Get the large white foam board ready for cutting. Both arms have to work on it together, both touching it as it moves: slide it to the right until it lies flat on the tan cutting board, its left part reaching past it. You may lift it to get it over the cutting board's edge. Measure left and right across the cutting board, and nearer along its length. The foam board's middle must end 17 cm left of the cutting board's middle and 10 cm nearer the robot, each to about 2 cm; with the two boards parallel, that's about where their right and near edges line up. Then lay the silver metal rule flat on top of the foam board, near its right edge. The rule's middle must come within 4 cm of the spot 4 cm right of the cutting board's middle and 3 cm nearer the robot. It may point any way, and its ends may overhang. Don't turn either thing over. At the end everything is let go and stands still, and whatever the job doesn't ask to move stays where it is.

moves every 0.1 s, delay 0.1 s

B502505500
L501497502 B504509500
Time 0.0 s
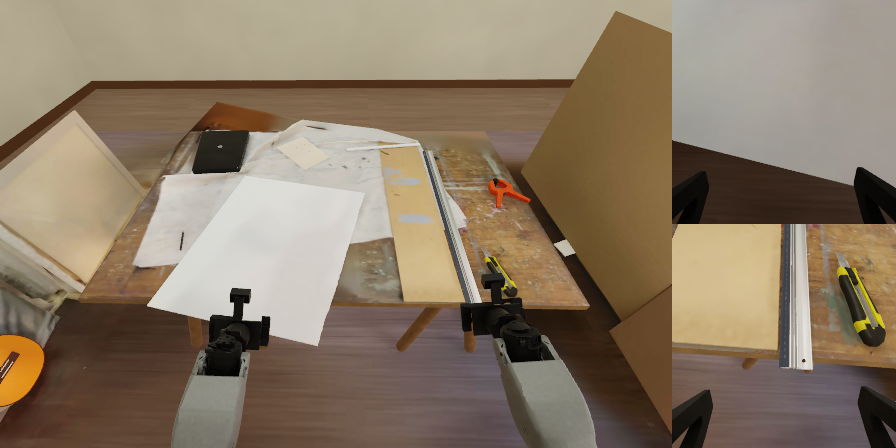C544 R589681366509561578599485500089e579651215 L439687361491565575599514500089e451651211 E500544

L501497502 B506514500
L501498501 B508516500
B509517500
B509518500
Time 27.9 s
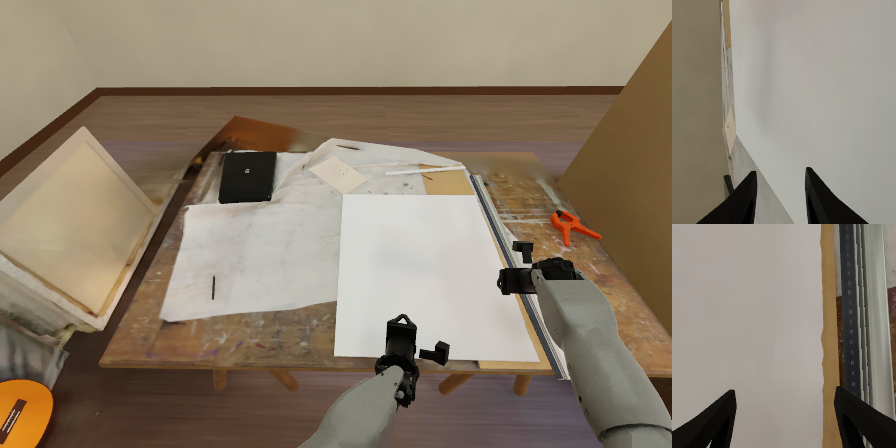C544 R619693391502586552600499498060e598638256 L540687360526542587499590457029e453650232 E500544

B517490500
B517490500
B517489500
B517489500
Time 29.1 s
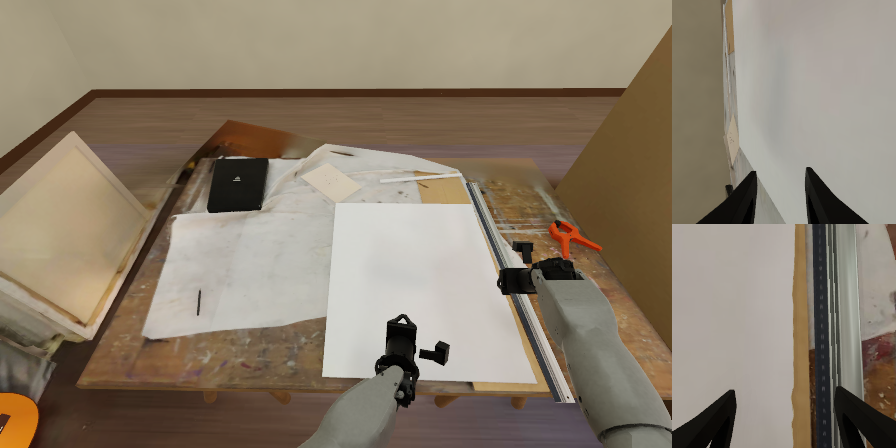C544 R619693391502586552600499498060e598638256 L540687360526542587499590457029e453650232 E500544

B517490500
B517490500
B517490500
B517490500
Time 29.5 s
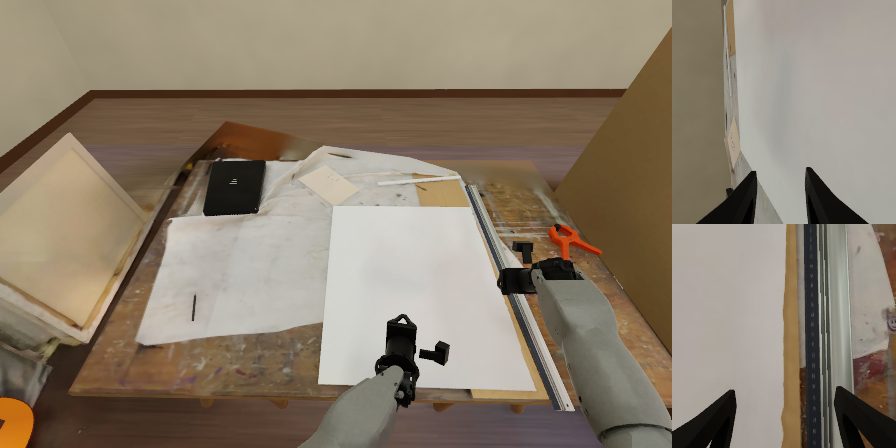C544 R619693391502586552600499498060e598638256 L540687360526542587499590457029e453650232 E500544

B517490500
B517490500
B517489500
B517489500
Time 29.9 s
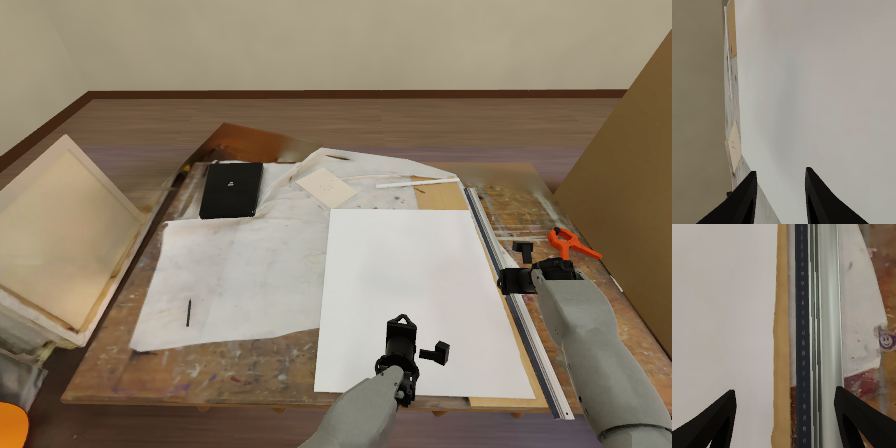C544 R619693391502586552600499498060e598638256 L540687360526542587499590457029e453650232 E500544

B517489500
B517490500
B517490500
B517490500
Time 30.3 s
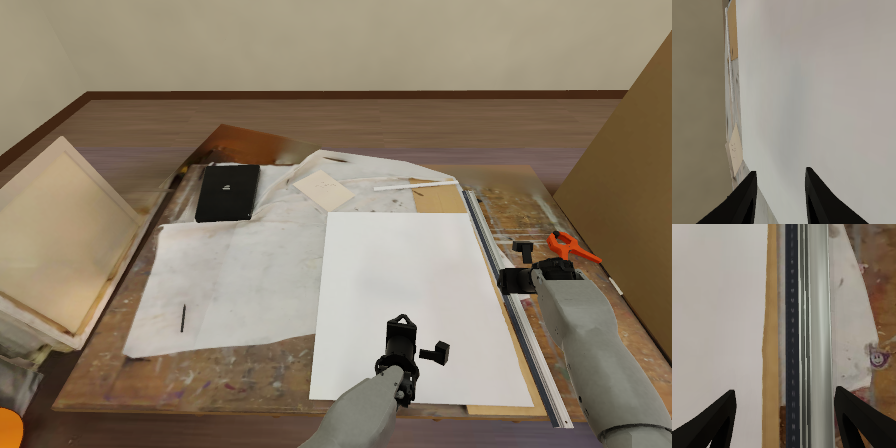C544 R619693391502586552600499498060e598638256 L540687360526542587499590457029e453650232 E500544

B517490500
B517490500
B518490500
B517490500
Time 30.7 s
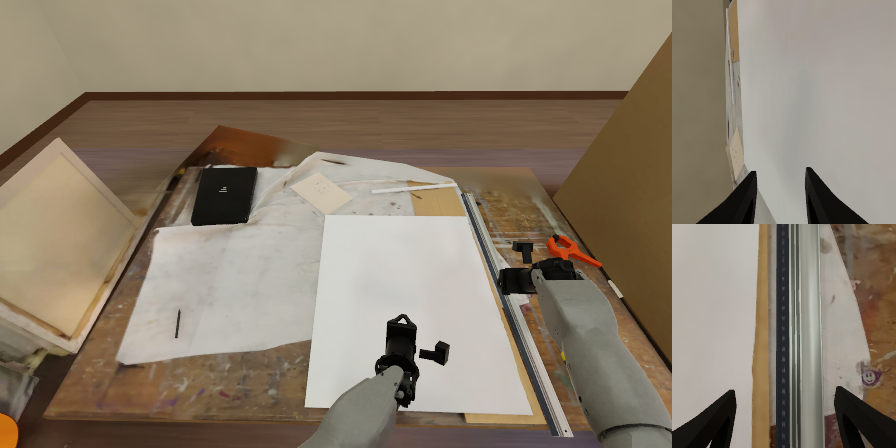C544 R619693391502586552600499498060e598638256 L540687360526542587499590457029e453650232 E500544

B517490500
B517490500
B517490500
B513492500
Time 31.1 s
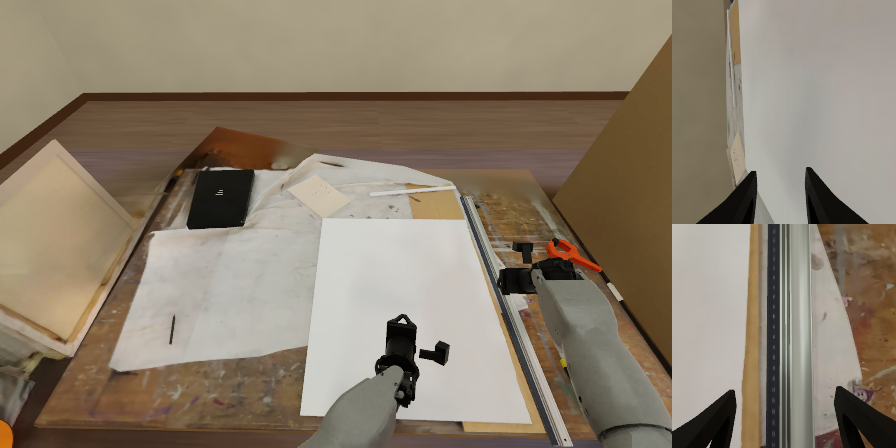C544 R619693391502586552600499498060e598638256 L540687360526542587499590457029e453650231 E500544

B509494500
B505497500
hold
hold
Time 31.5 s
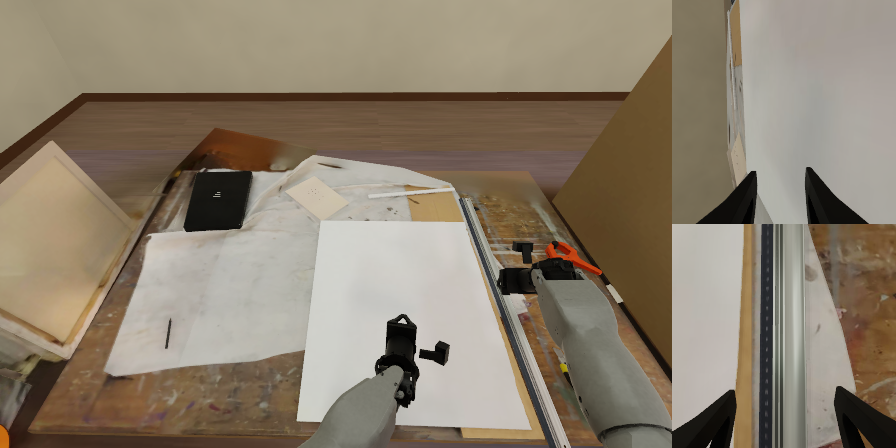C544 R619693391502586552600499498060e598638257 L540687360526542587499590457029e453650232 E500544

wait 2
R501507508
R502514517
R502520522
R500520524
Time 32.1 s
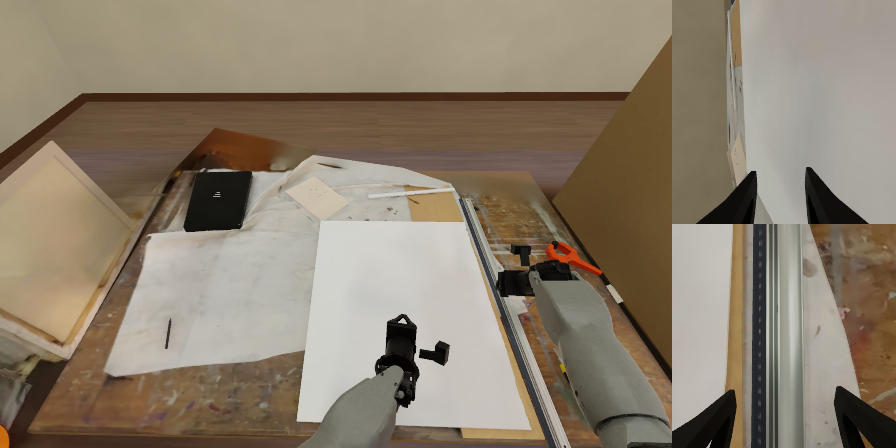C544 R620699393502586551600500497060e598636260 L540687360526542587499590457029e453650232 E500544

R499518517
R500518509
R499512504
R499510501
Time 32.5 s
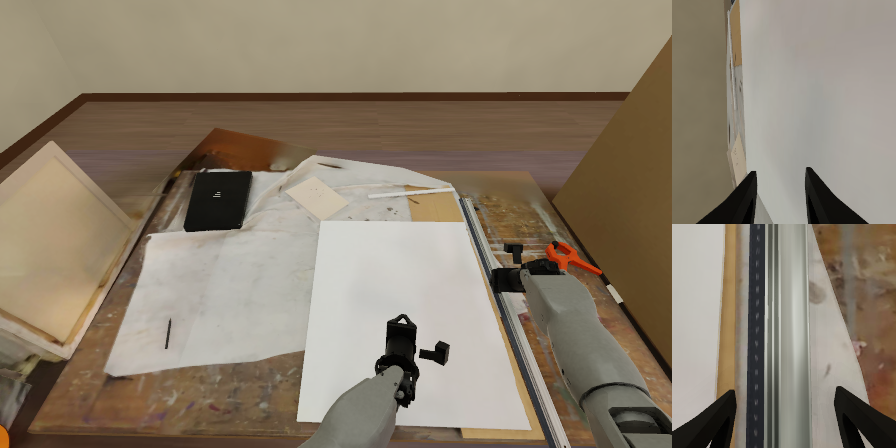C544 R621706399502586552600500497060e596632269 L540687360526542587499590457029e453650232 E500544

R499505500500500500460
R499502500500500500460
R501501500500501499460
R501501500500501499460
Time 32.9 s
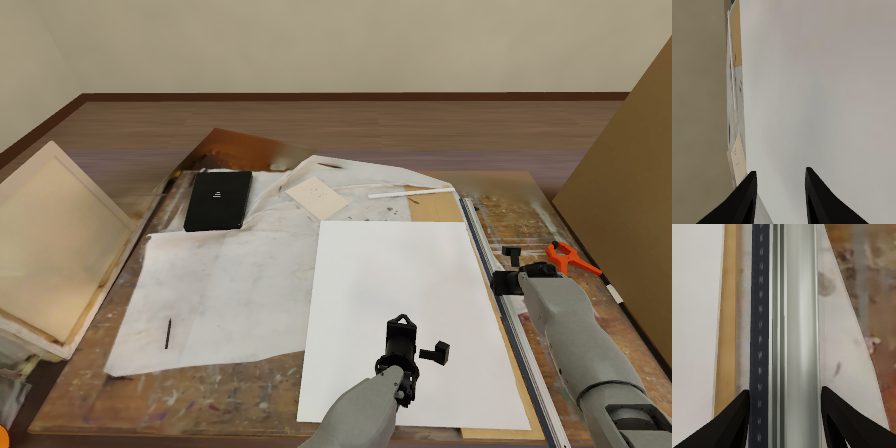C544 R620708399500586552600501497043e595632270 L540687360526542587499590457029e453650232 E500544

R500501500500500499460
R500501500500500499460
R500497500
R500493500
R500486500
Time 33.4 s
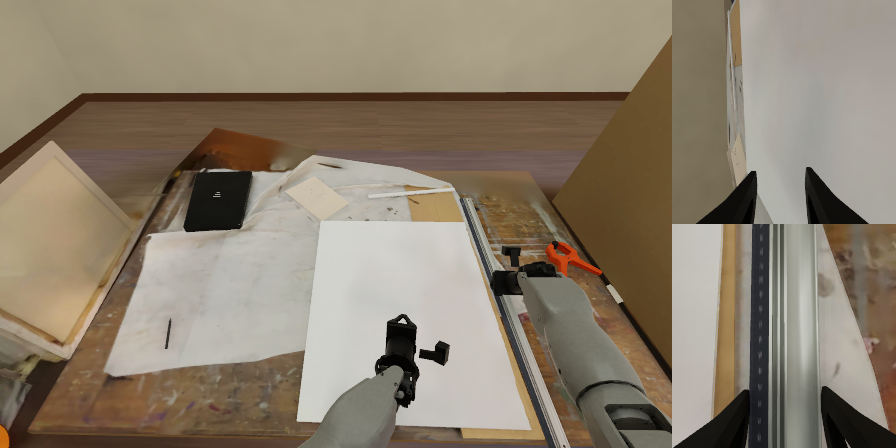C544 R620708399501586551600500497043e595632269 L540687360526542587499590457029e453650232 E500544

R500479501
R500479502
R502478505503499499490
R504481506503500499490
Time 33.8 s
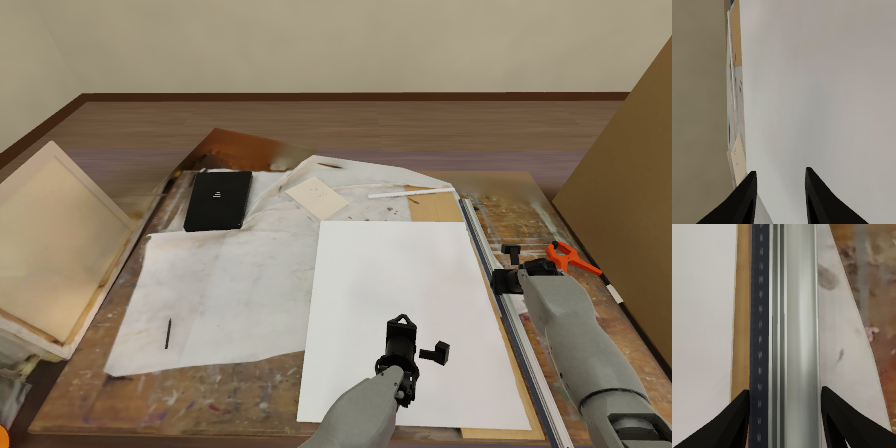C544 R618704397501587550600500497043e595633267 L540687360526542587499590457029e453650232 E500544

R505485504
R503490503e507499498
R501492504e506499499
R504493504
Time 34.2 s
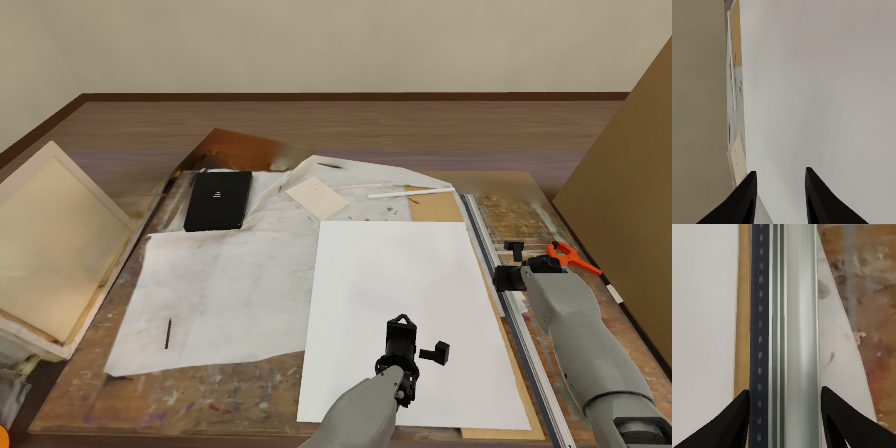C544 R618701398501586550600500497043e596633266 L540687360526542587499590457029e453650232 E500544

R502493505
R502493505
R503493505
R502493505
R502493505
R502492505
R502492505
R502493505
R502493505
R503492505
R491489507
R481486508
R469486511
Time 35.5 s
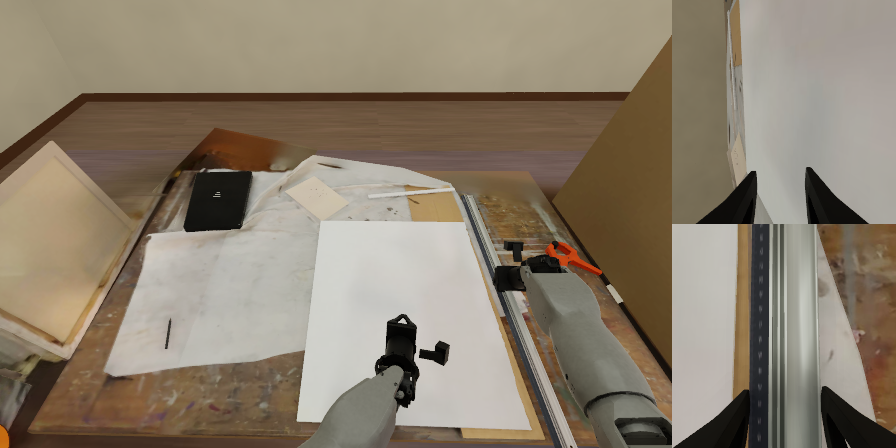C544 R618700397503587550600499496043e596634266 L540687360526542587499590457029e453650232 E500544

R459489512502498501490
R467492509
R471496509
R471500511
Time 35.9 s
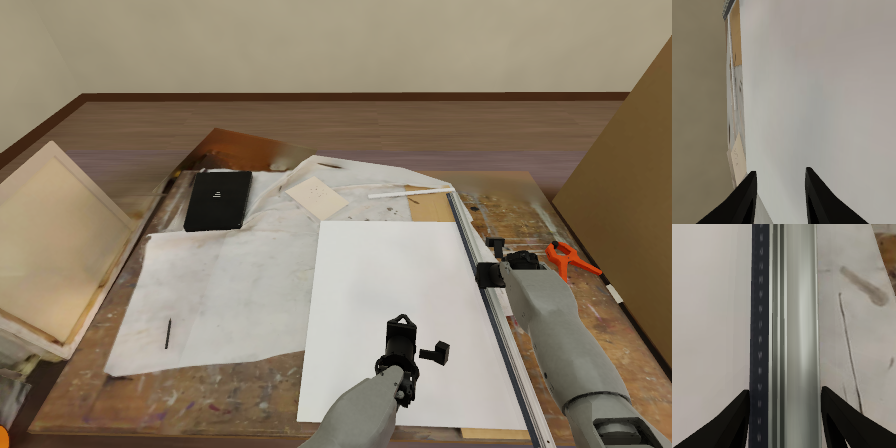C544 R604699399501587550600501498043e590635266 L540687360526542587499590457029e453650232 E500544

R479505510
R484509509
R493509507502499500490
R499508506501498499490e504495506
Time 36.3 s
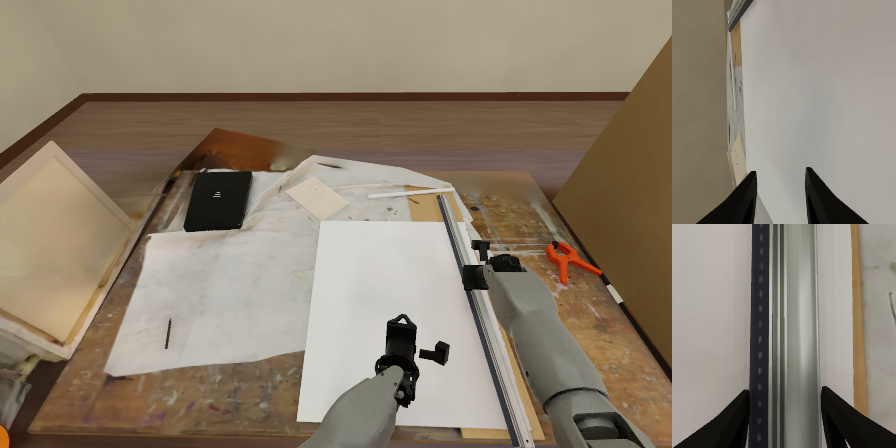C544 R597704401501586550600500498043e585635268 L540687360526542587499590457029e453650232 E500544

R502503505
R505502504
R502501503501500500518
R502500502501501500518
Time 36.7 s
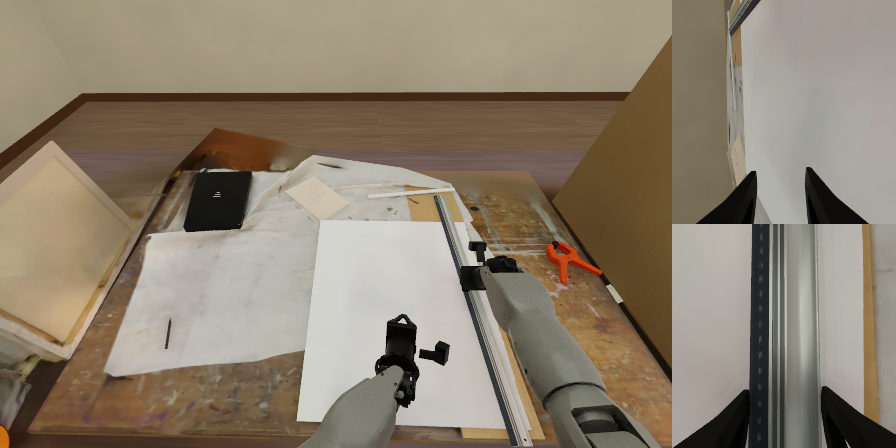C544 R597706402500586551600500499043e585634269 L540687360526542587499590457029e453650232 E500544

R501500501501501499517
hold
hold
hold
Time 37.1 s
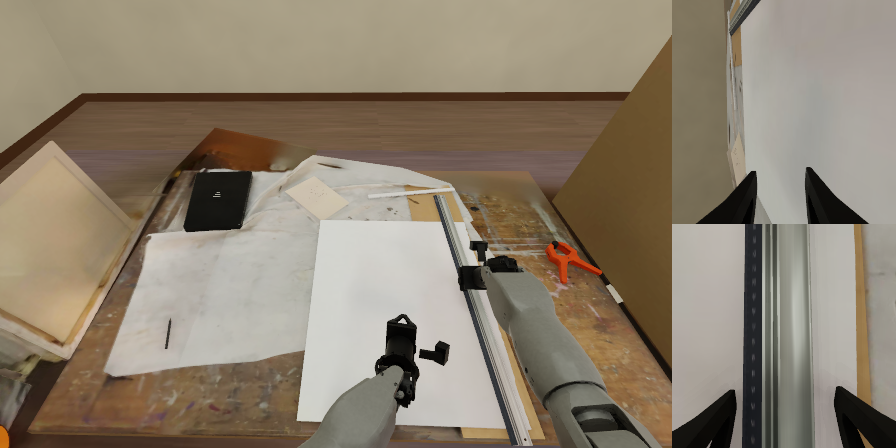C544 R598706402501586551600499499060e585634270 L540687360526542587499590457029e453650232 E500544

hold
R500494501
R500488501
R500475498503500500500
R501468494507500500500
R500470490508499500500
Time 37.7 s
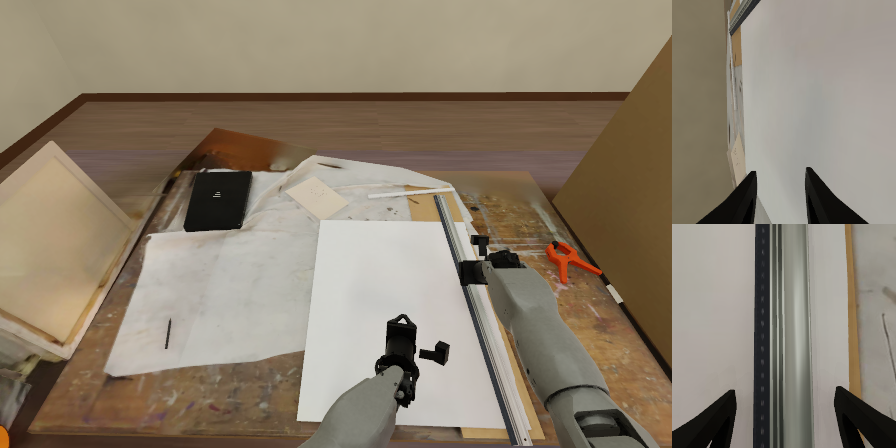C544 R597698403501584555600499499060e586636267 L540687360526542587499590457029e453650232 E500544

R502477486507500500500
R503486487505500500500
R502491490503500500500e511505484
R502496495e510501492
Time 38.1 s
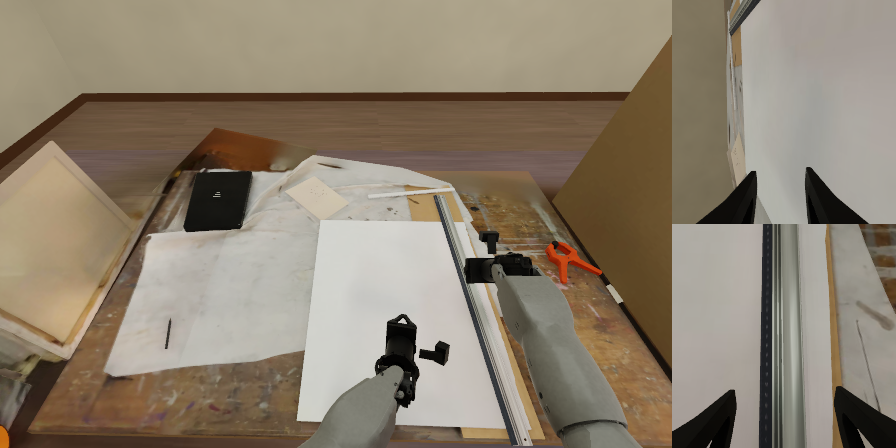C544 R597689399501578562600500498060e588640258 L540687360526542587499590457029e453650232 E500544

R504497499
R503497501
R502498501
R502499500
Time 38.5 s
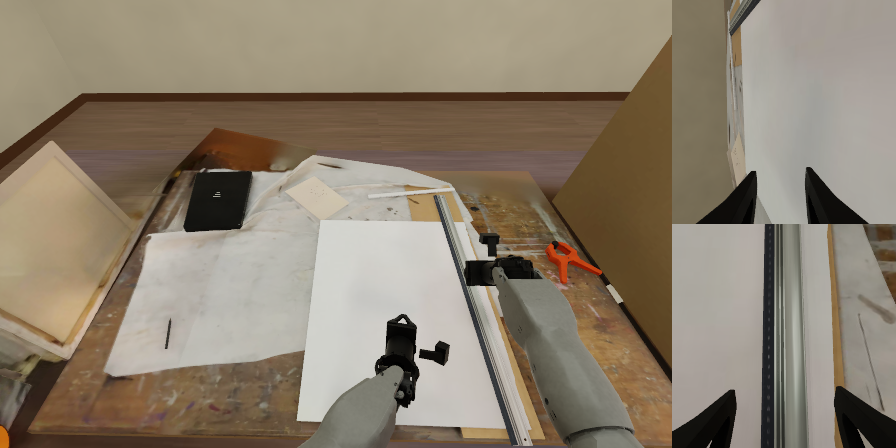C544 R597689398500578562600500499060e590641256 L540687360526542587499590457029e453650232 E500544

R500499500
hold
hold
hold
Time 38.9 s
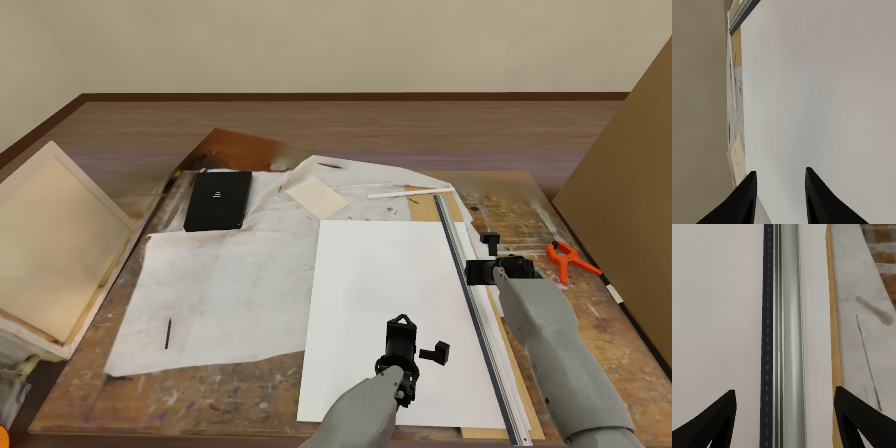C544 R597689398501578562600500499060e590640256 L540687360526542587499590457029e453650232 E500544

hold
hold
hold
hold
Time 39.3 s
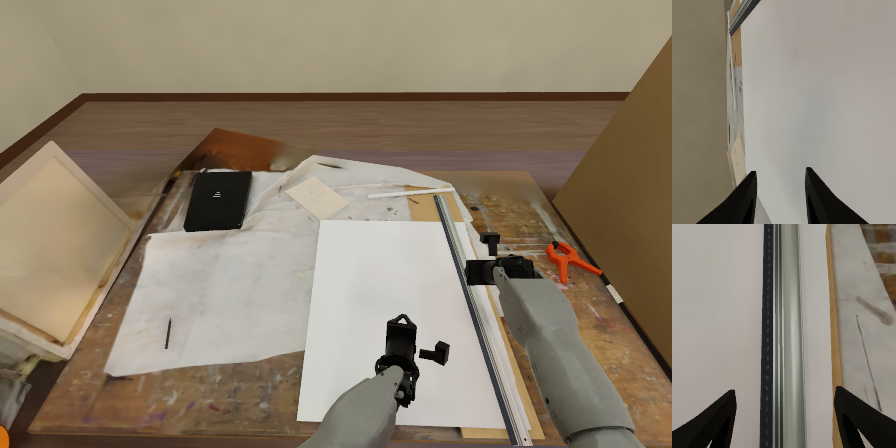C544 R597689398501578562600500499060e590640256 L540687360526542587499590457029e453650232 E500544

hold
hold
hold
hold
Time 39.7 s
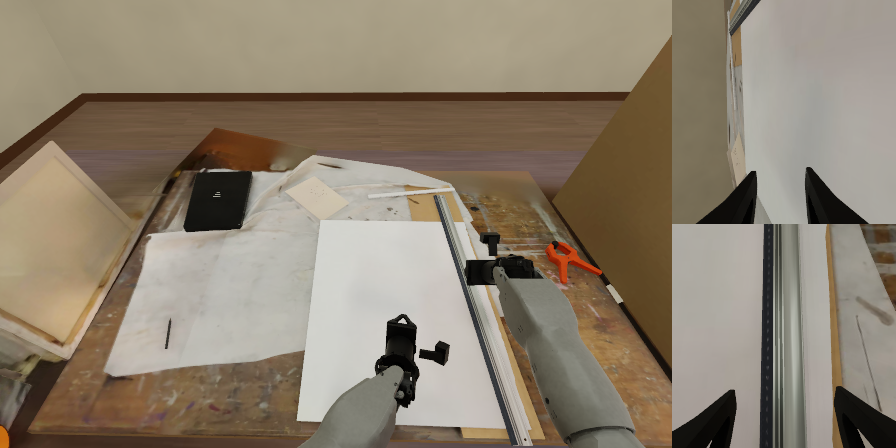C544 R597689398501578562600500499060e590640256 L540687360526542587499590457030e453650232 E500544

hold
hold
hold
hold
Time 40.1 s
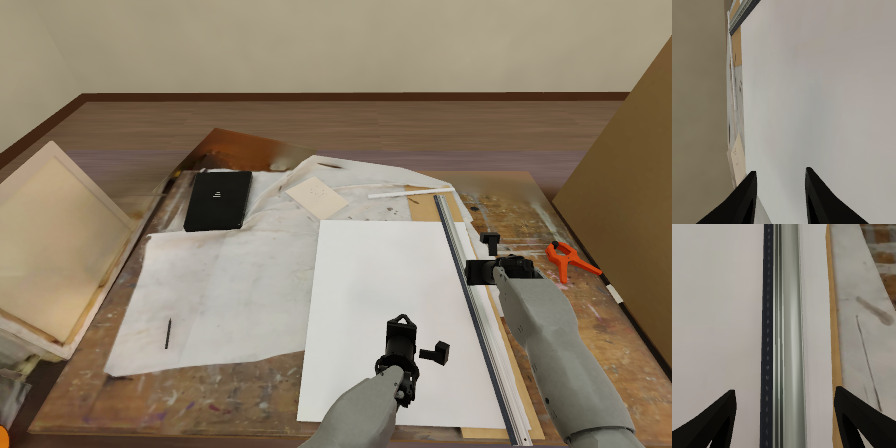C544 R597689398501578562600500499060e590640256 L540687360526542587499590457030e453650232 E500544

done
